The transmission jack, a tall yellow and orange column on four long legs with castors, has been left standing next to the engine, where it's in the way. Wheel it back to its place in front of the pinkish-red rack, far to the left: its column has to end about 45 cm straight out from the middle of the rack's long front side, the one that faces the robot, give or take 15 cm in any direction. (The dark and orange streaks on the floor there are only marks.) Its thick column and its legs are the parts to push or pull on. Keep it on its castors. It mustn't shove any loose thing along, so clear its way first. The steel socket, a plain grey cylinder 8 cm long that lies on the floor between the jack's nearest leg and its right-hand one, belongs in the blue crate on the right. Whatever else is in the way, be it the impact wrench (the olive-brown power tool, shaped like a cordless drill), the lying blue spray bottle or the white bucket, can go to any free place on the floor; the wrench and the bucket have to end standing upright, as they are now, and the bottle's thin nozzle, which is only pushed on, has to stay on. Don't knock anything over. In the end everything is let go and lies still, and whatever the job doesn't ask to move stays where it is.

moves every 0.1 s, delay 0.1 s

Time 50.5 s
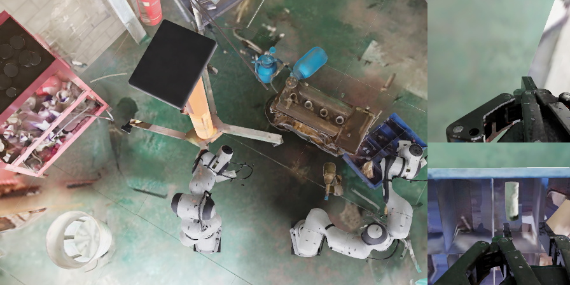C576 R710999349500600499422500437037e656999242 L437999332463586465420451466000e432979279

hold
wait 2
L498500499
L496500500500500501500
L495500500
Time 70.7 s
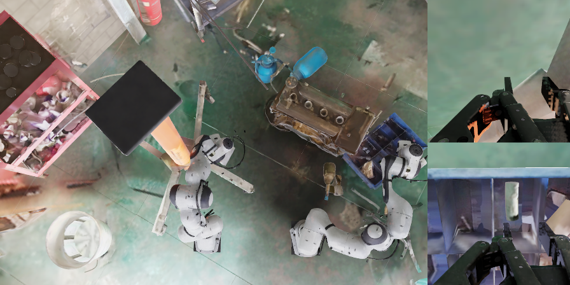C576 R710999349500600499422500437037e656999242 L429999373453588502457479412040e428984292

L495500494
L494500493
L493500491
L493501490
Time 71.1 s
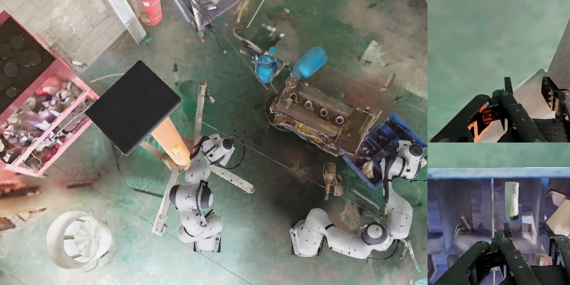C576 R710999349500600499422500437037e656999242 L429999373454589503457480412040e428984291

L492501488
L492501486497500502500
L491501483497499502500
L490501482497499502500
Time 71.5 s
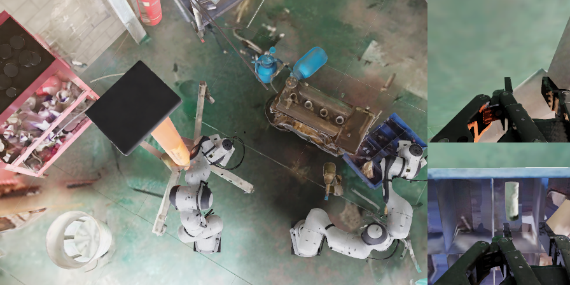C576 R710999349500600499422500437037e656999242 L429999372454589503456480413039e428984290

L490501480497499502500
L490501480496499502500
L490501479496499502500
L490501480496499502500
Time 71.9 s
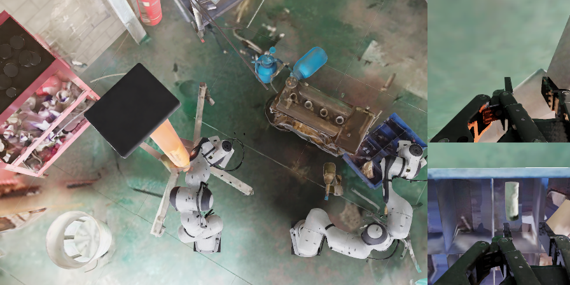C576 R710999349500600499422500437037e656999242 L428999369453588502456478413039e429983289

L490501480497499502500
L491502479497499501500
L491502479496500501500
L491502478496500501500
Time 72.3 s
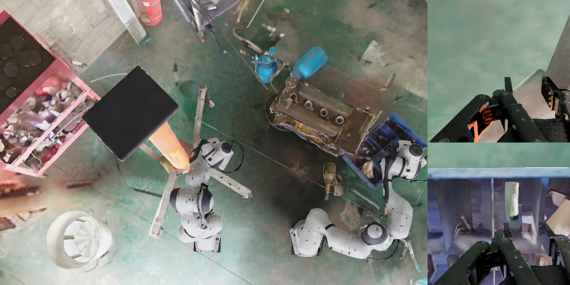C576 R710999349500600499422500437037e656999242 L427999365453588501455477414039e429982287

L490502478496499502500
L490502478496499502500
L491502478496499501500
L491502479496499501500
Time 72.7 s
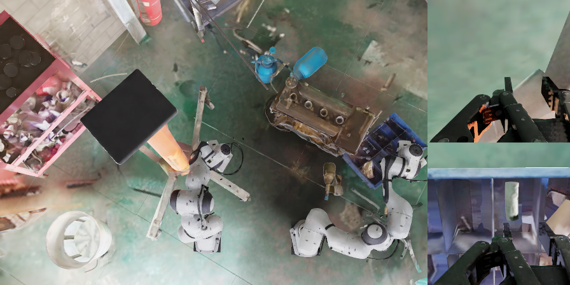C576 R710999349500600499422500437037e656999242 L425999361453588499455474415039e430981284

L491502479497499501500
L491502479497499501500
L491502478496499501500
L491502478496499501500
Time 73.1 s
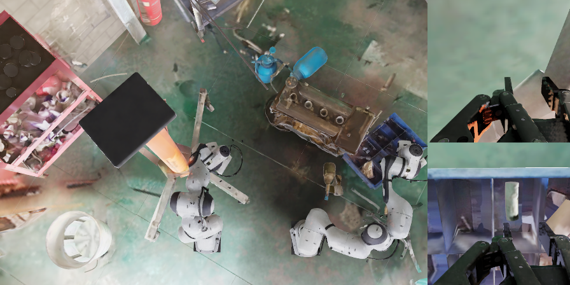C576 R710999349500600499422500437037e656999242 L424999358453588497454473415039e430980282

L490502478496499502500
L491502478496500502500
L491502478496500501500
L490502479497499501500
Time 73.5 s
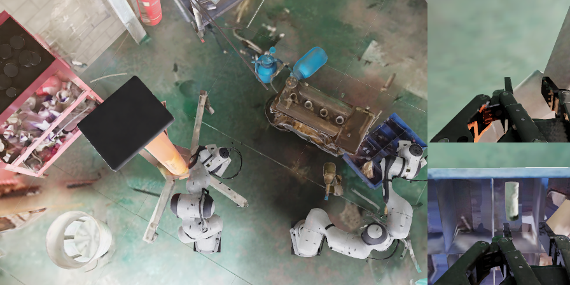C576 R710999349500600499422500437037e656999242 L423999354452588496453471417039e431979280

L490502479497499501500
L490502479496499501500
L490502478496499501500
L490502478496499501500
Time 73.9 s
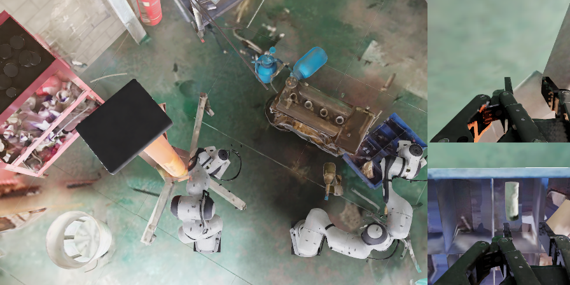C576 R710999349500600499422500437037e656999242 L421999350452588494453469417039e431978278

L490502478496499501500
L490503478496499501500
L491503480497499501500
L491502481497499501500
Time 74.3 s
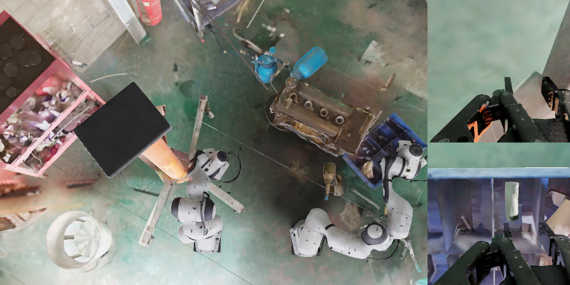C576 R710999349500600499422500437037e656999242 L420999346452587493453467418039e432978275

L492502483497499501500
L492502483497499501500
L492502482497500501500
L491502482497500501500
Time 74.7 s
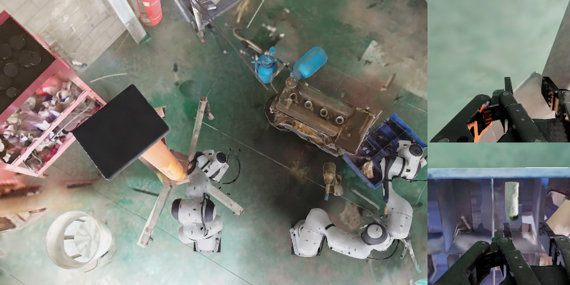C576 R710999349500600499422500437037e656999242 L419999344452587492452466419039e432977274

L492502483497499501500
L493503486497498501500
L494502488498498501500
L495502490
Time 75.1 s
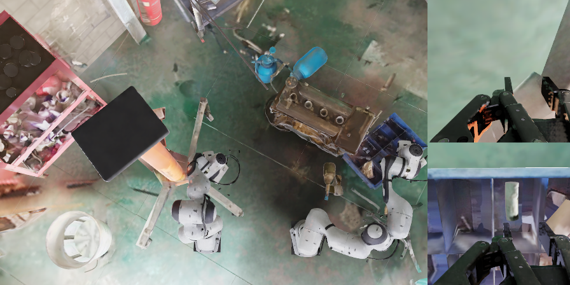C576 R710999349500600499422500437037e656999242 L418999342452587491452465419040e433977273

L495502490
L495502490
L495502490
L495502490
L502502497
L508502503
L516502515498501501500
L520501527498504500500
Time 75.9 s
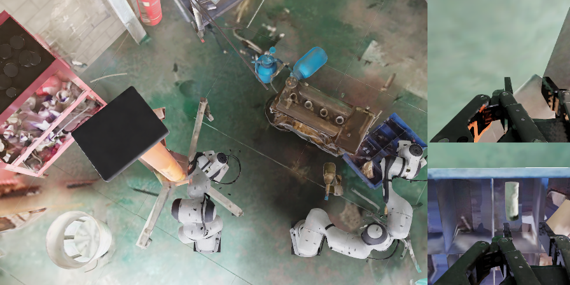C576 R710999349500600499422500437037e656999242 L421999344452587490452464420040e432978277

L514501531497508500500
L509502531497510500500
L505501532497512500500
L505501533497513500500
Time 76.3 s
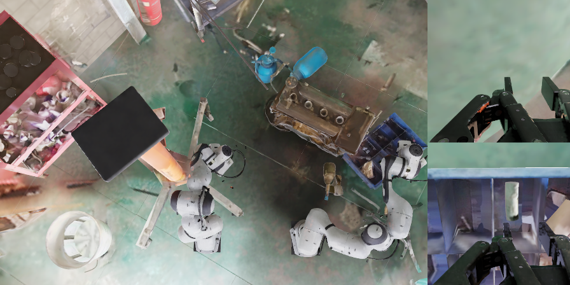C576 R710999349500600499422500437037e656999242 L426999358451587493441461429040e430982286

L504501533497513500500
L503502533496513500500
L504501534496513500500
L504501534496513500500
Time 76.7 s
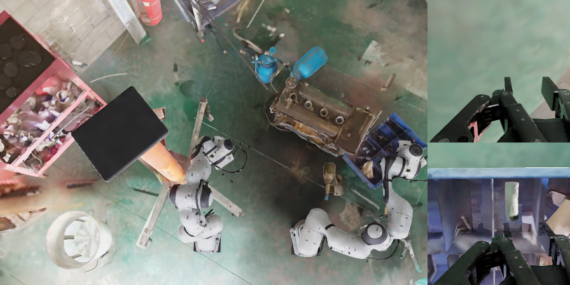C576 R710999349500600499422500437037e656999242 L428999372451587498428458445040e428986294

L504501533496513501500
L504502533497513500500
L504502534497513500500
L503502533496513500500
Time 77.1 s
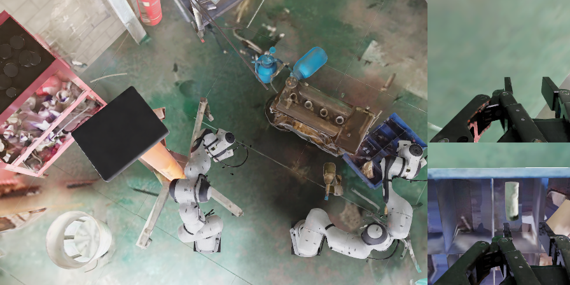C576 R710999349500600499422500437037e656999242 L430999386451587504419456463040e426991302

L504501534496513500500
L505501532497513500500
L503500520498508500500
L501501515499506500500
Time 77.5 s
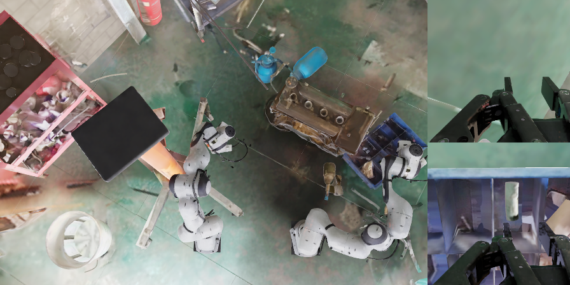C576 R710999349500600499422500437037e656999242 L432999398452588508413455479040e425996308

L501500516498507500500
L501500518498507500500
L501501514499505500500
L501501508
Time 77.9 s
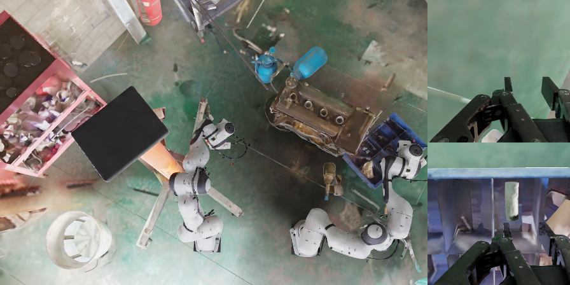C576 R710999349500600499422500437037e656999242 L432999404453588510412455488040e424998310

L499500506500502500500
L496500506499502500500
L494500507499502500500
L496500506
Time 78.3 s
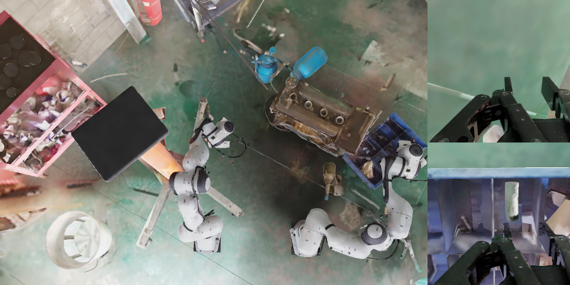C576 R710999349500600499422500437037e656999242 L430999406453588510412454491040e424999311

L496500506500502500500
L497500505
L498500503
hold
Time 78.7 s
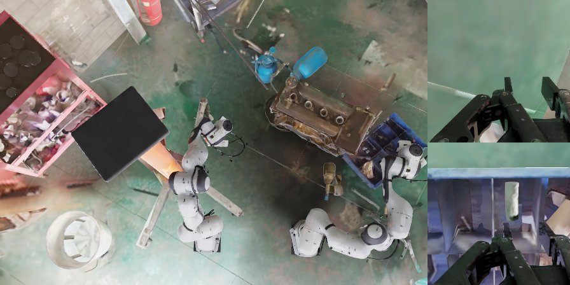C576 R710999349500600499422500437037e656999242 L429999408454588510411454492040e423999312

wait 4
L496500501
L492499502500501499500
L492499502
L494498501
L497499499
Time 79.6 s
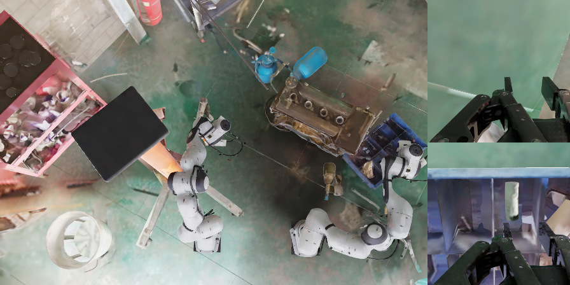C576 R710999349500600499422500437037e656999242 L426999409455588511411455493040e422999311

L497499499500501499500
L496499499
L495499499
L496499499
